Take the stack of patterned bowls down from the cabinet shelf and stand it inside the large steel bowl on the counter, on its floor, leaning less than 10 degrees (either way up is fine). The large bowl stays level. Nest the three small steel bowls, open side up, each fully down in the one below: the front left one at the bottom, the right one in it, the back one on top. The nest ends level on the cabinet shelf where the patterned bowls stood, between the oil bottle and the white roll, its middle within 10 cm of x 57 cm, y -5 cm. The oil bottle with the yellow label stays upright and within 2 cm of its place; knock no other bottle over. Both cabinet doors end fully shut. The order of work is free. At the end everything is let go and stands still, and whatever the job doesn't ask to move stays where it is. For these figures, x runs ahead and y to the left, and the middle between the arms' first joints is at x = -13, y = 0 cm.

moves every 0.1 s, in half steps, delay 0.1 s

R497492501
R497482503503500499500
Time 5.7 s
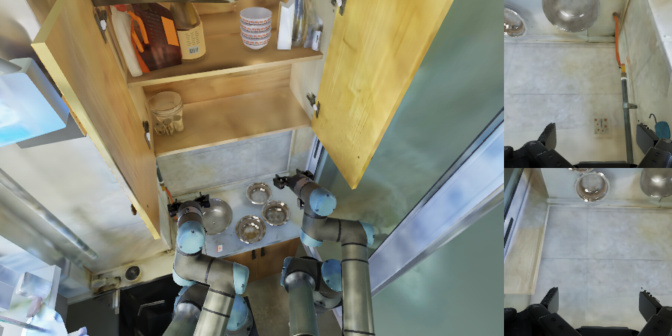C550 R533712422474553581405499470087 L437711392474554580405500469088

R491462508506498496494
R489448509508498494494
R481426513511496491488
R481412515514496490493
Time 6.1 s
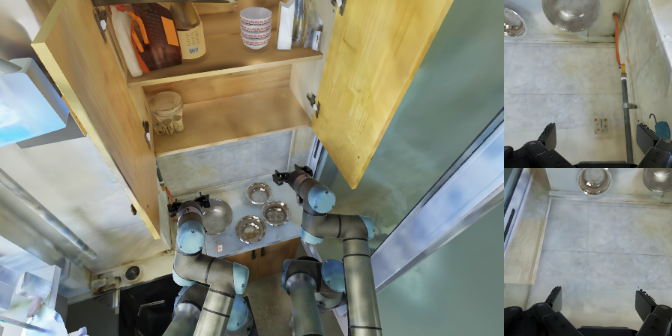C550 R531703424475551583405504469081 L437711392474554580405500469088

R475394519517496487486
R472384520517496487491
R470378522519496485483
R472376522519496485491
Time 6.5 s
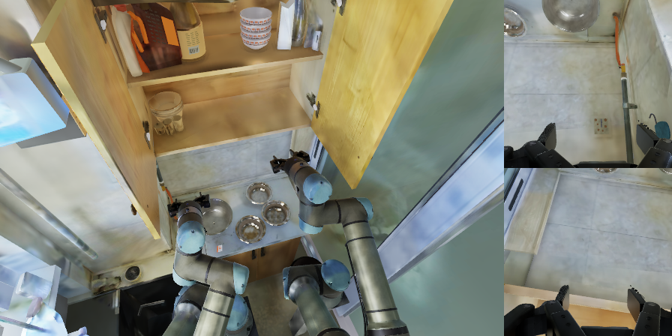C550 R527682427477543587407516468066 L437711392474554580405500469088

R472378522520498483483
R470376522518498483492
R470378522518498483484
R470376522518498483491
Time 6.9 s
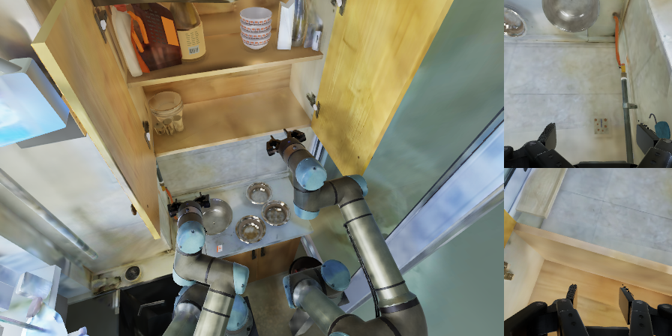C550 R521659431480534592410530469049 L437711392474554580405500469088

R469380524516498484485
R469378524516498484493
R468380527514496488489
R467382529514496490495
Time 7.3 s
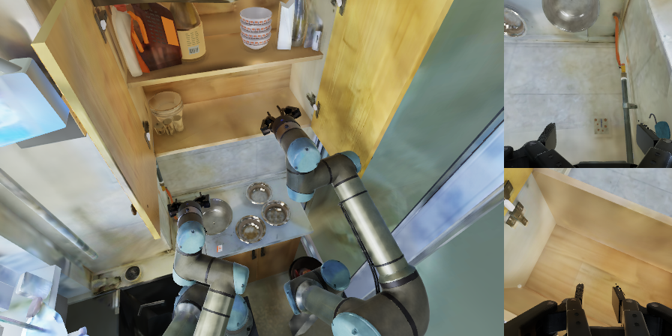C550 R516636436481526595414541472034 L437711392474554580405500469088

R466384535513492494494
R464384534512492495500
R462384540511490499500
R461386542508490501500
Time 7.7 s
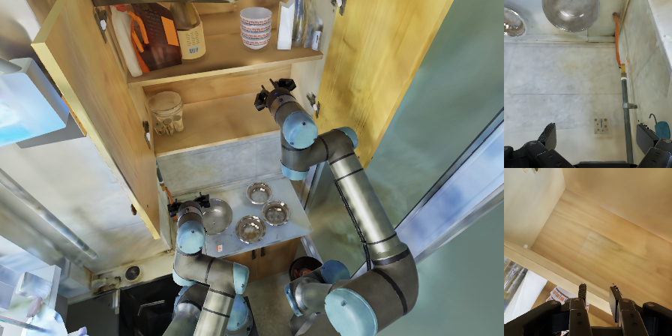C550 R509614442477519596416546471028 L437711392474554580405500469088

R462392551506490502500
R465398556506490502500
R466406567506492502500
R466410573504494501500
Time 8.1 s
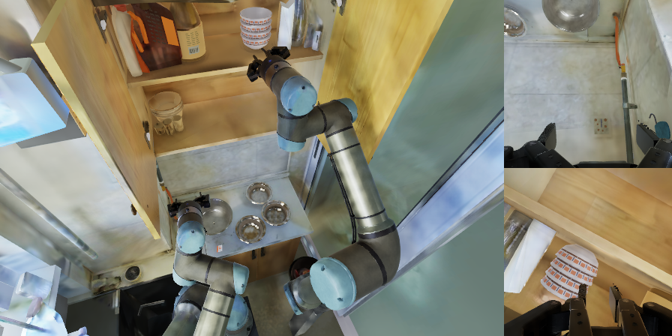C550 R503594452471515595418546468028 L437711392474554580405500469088

R468424578
R471434577
R478452567
R481462557
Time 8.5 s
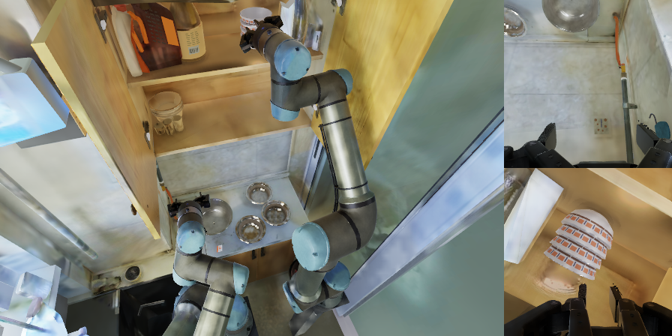C550 R497581465470514594418546467028 L437711392474554580405500469088

R487478540
R490484530
R495494515
R498498508
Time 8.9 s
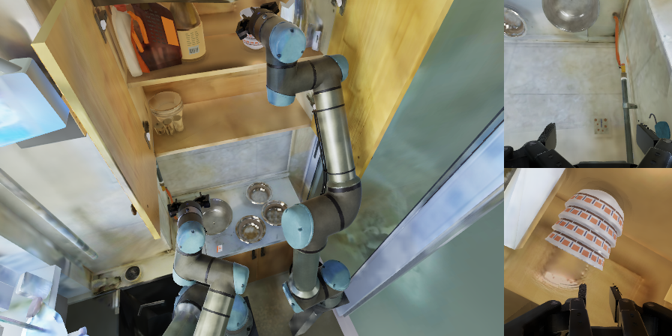C550 R496577471470514594418546467028 L437711392474554580405500469088

hold
hold
R497504510500498500500
R494506519
R491508527500496500500
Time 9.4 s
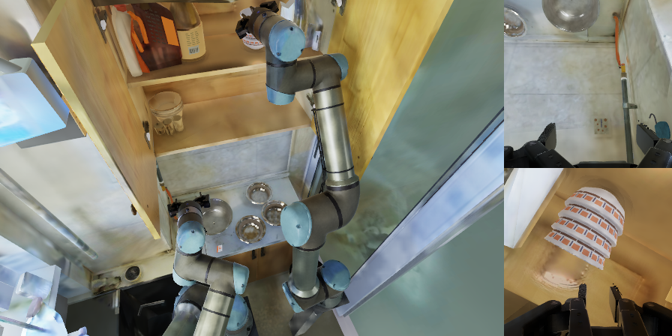C550 R495578472469514594418546466028 L437711392474554580405500469088

R490508530500496500500
R490508530502494501500
R493504523
R493506521500496500500
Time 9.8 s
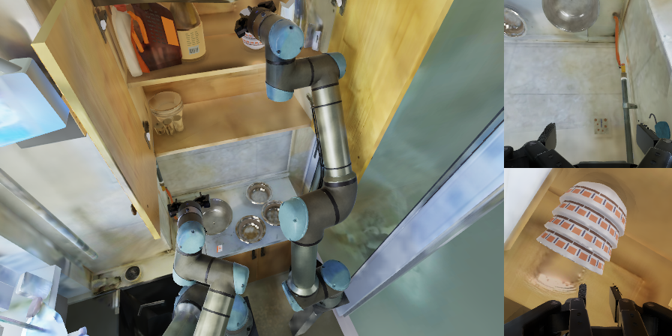C550 R493580477466514593419546464028 L437711392474554580405500469088

R492506525
R492508531500496500500
R494506523
R494506523500496500500
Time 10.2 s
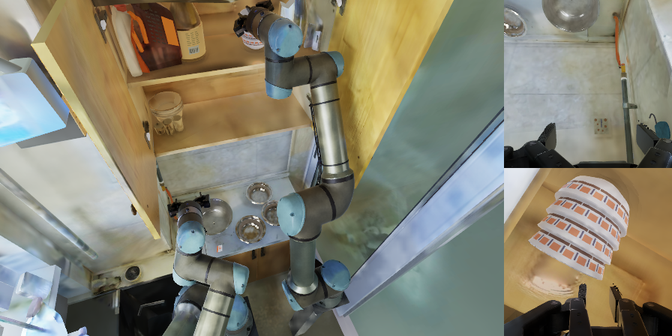C550 R492580481464514592420546462028 L437711392474554580405500469088

R491508527500496500500
R490510532
R493506521500496500500
R493504521
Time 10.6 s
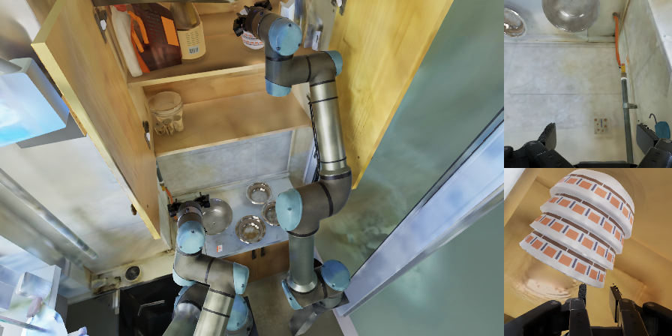C550 R490582486462514592421546461028 L437711392474554580405500469088

R492506525501496498500
R490510532501496498500
R493510521
R496510511
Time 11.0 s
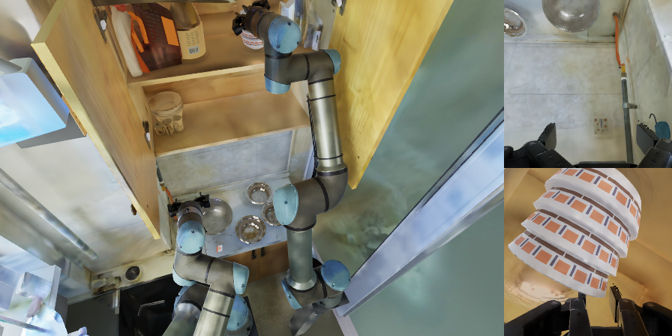C550 R489583490460514591422547459028 L437711392474554580405500469088

R499510502
R501506496501498498500
R502508488499500496500
R503510484498500493500
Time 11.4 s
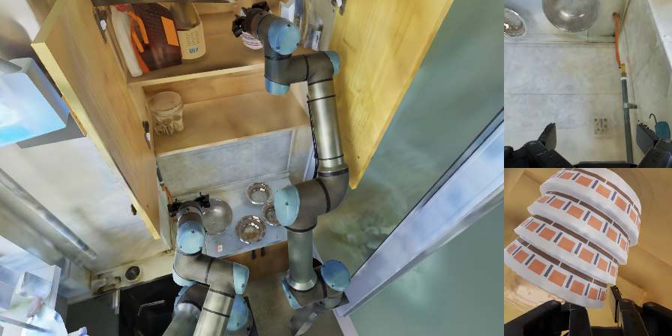C550 R489585490460515590423548458028 L437711392474554580405500469088

R505514478499502491500
R504516474497500491500
R502512482498500493500
R504512482498502493500
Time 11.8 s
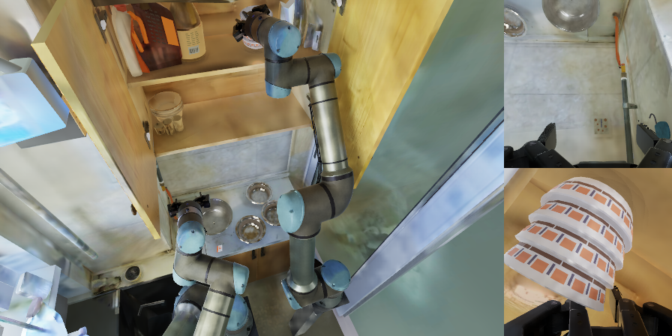C550 R489587486461518590425551458028 L437711392474554580405500469088

R504514480499502491500
R505514478499502491500
R502514480499502491500
R503516478497504491500
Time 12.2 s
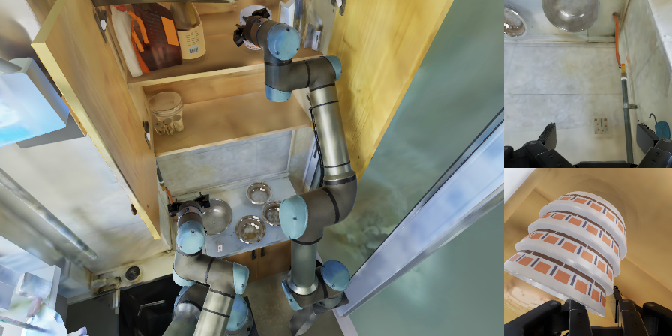C550 R490590483463521591428555458028 L437711392474554580405500469088

R499516491499502491500
R496512507
R494506513
R496504511
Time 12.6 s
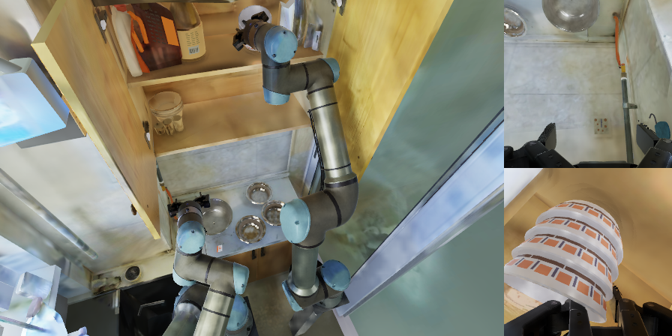C550 R489592482465522591429557459028 L437711392474554580405500469088

R498502506498500499472
R499502504498500499472
R500502500500500500472
hold
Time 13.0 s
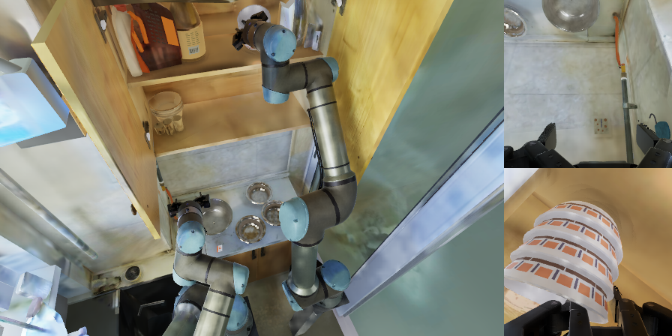C550 R489592483465523591429557458027 L437711392474554580405500469088

hold
hold
R501496498496502505490
R501490496496504513490
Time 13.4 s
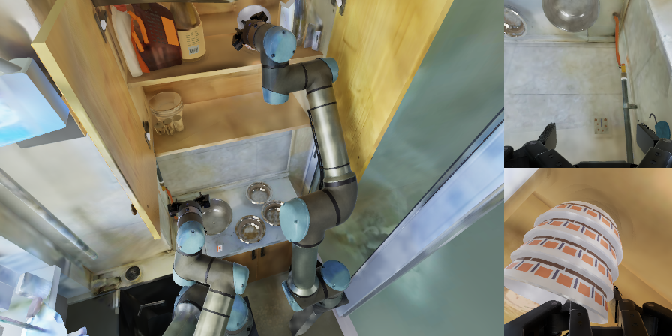C550 R489592483465523591429557458027 L437711392474554580405500469088

R503478490492506525490
R507468485491508533475
R508462482490508537475
R507462483492508537477
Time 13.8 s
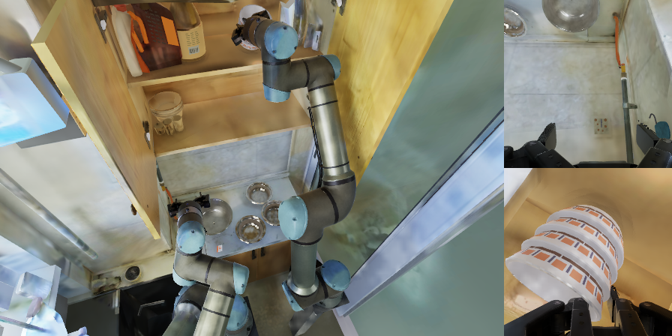C550 R490588481465522591418540459022 L437711392474554580405500469088

R507468485495506530477
R506474489495506522477
R504486493499502510490
R503492497
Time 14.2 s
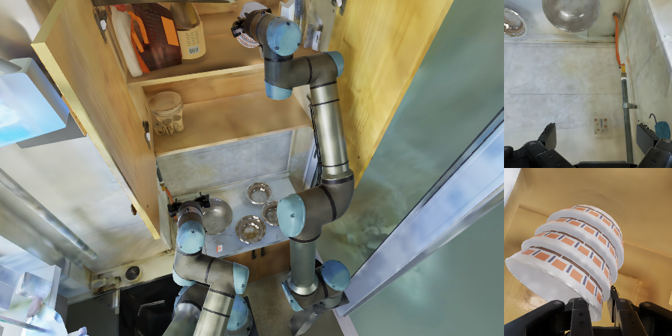C550 R491583479465520592412526461022 L437711392474554580405500469088

R501496498
R502490494
R502492494
R501496498
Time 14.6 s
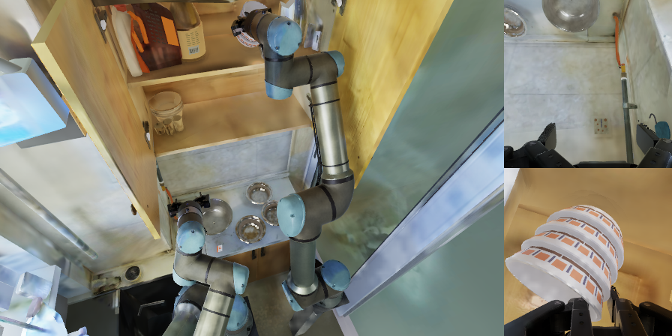C550 R491584479465520591412526460022 L437711392474554580405500469088

R501494496
R501494496
hold
hold
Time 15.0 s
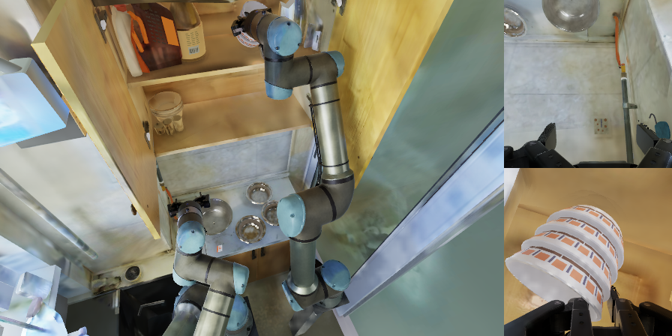C550 R491583479465519592412526461022 L437711392474554580405500469088

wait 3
R503496490
R513492466497500501490
R525486430
R536488394497500503490
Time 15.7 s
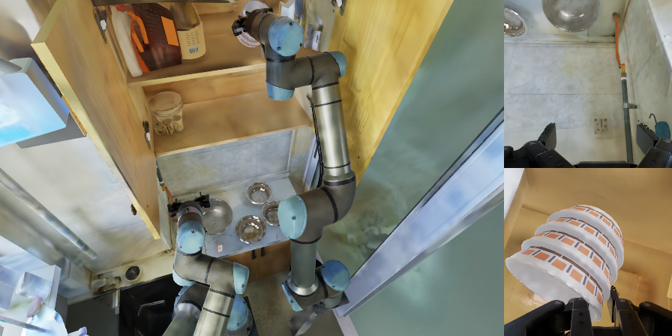C550 R493582473465520591412525460022 L437711392474554580405500469088

R545492367497500503490
R551502348496498505490
R553514343
R552532345497498503490
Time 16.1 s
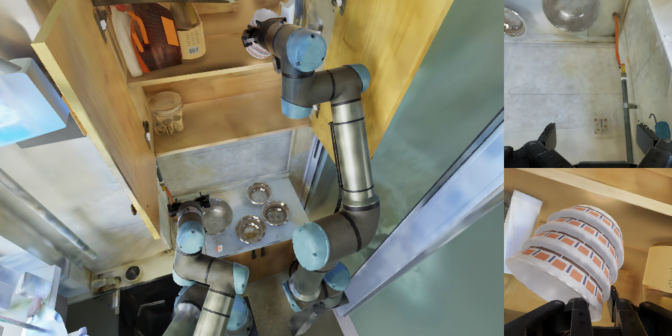C550 R502581446463521591411522459022 L437711392474554580405500469088

R551540357497498503490
R543546375
R533540405497500503490
R519530443
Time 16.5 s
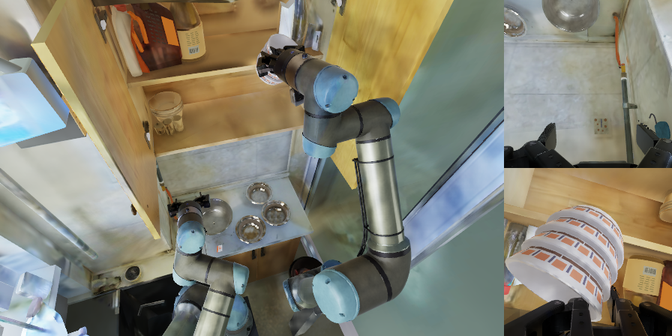C550 R510589422462521590411520458022 L437711392474554580405500469088

R509514478
R501508498
hold
hold
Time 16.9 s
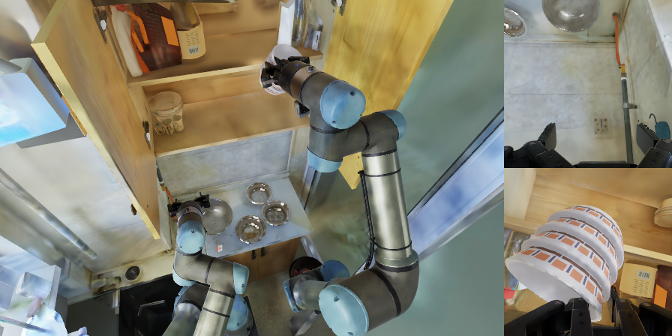C550 R511590419463522590411519458022 L437711392474554580405500469088

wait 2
R497508503
R492522510
R486544518496498499490
R481568525
R474592529494496498490
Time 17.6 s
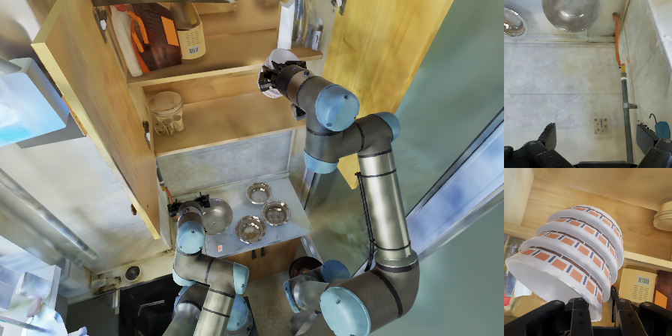C550 R509597422462523589412519457022 L437711392474554580405500469088

R471618532494496498490
R467638531492496498490
R466660527490496497490
R467676519490496497490
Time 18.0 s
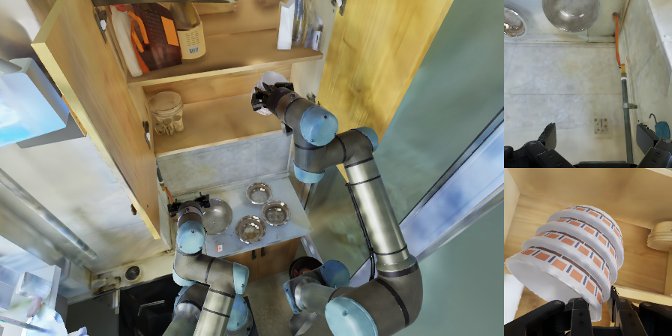C550 R503622428460528587413518454022 L437711392474554580405500469088

R470692509491496495490
R472704497491496495490
R477714486491496495490
R483716474490496497490
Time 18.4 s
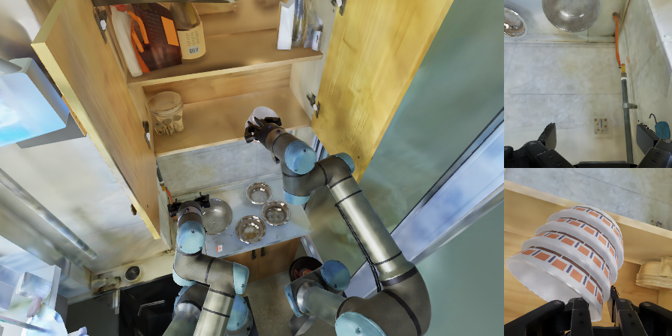C550 R498660429459534584415518451022 L437711392474554580405500469088

R491714461491496495490
R499706451491496495490
R505696445491496495490
R511680440493496496490
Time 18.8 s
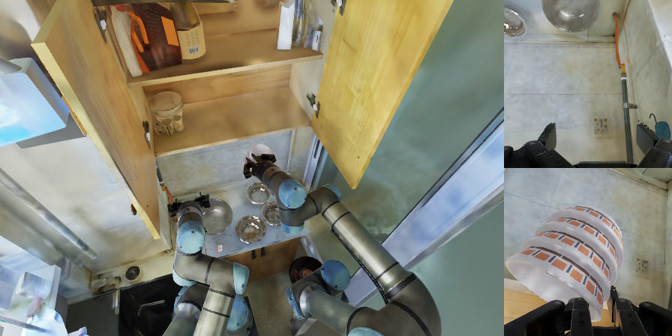C550 R497699421458541581417518448022 L437711392474554580405500469088

R515662440493496496490
R519638443495498496490
R516610451
R512580462496498499490
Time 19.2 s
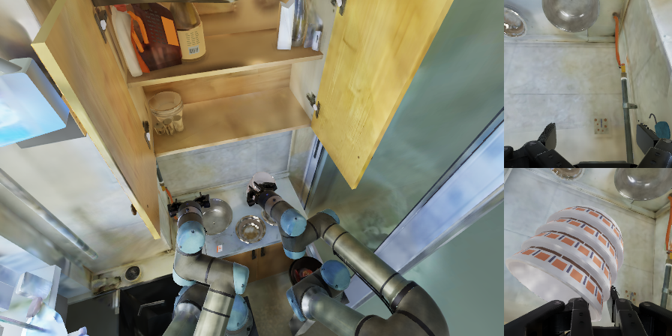C550 R500726410457544579418518446022 L437711392474554580405500469088

R509548478
R505520491
R501506498
hold
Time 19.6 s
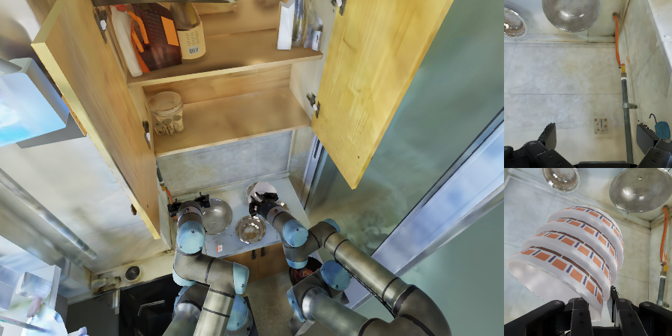C550 R501732407457546578419517445022 L437711392474554580405500469088

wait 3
R499500504
R490500511
R478500522501498498490
R461502536
R449506547499496497490
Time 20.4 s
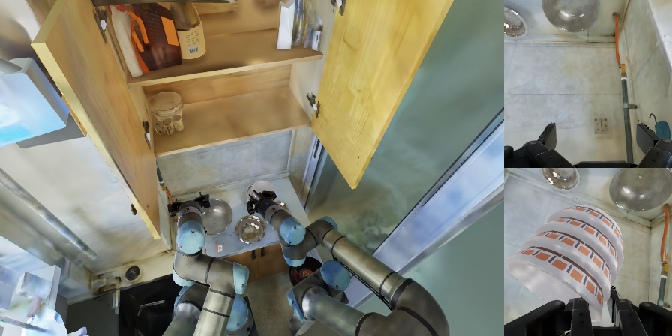C550 R497732411456546578419518444022 L437711392474554580405500469088

R437516557496494499490
R428524567497492497490
R415538573497492497490
R405552579497492497490
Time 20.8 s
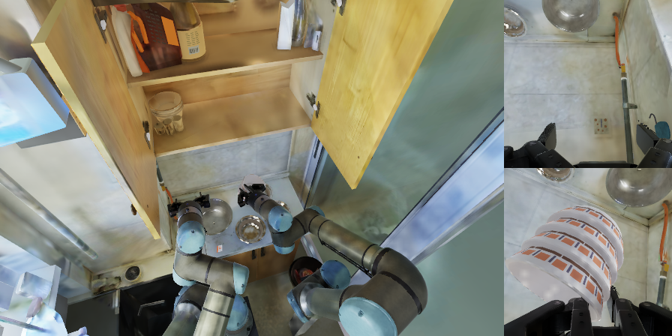C550 R484736423454548575422518440022 L437711392474554580405500469088

R400570581495492496490
R394588581495490496490
R391608576495490496490
R391626570495490496490
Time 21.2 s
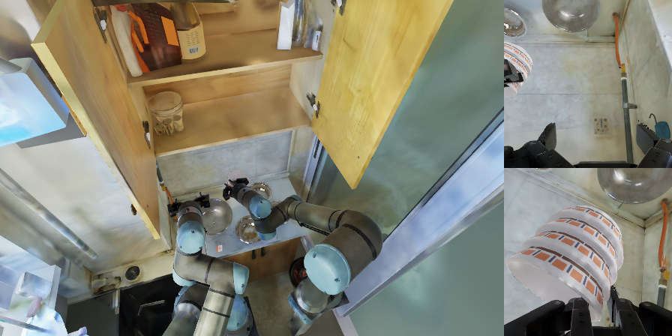C550 R465751438451551571426518436022 L437711392474554580405500469088

R394644560495492496490
R399658551497490497490
R407670539497490497490
R417674528497490497490
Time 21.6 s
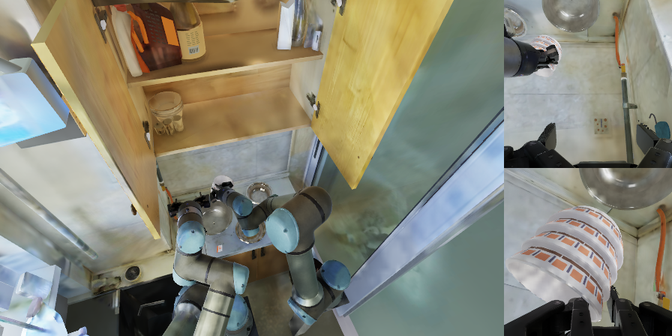C550 R446779448448553567430518431022 L437711392474554580405500469088

R428676515495492496490
R442672504495492496490
R453664495497494497490
R464650488497494497490
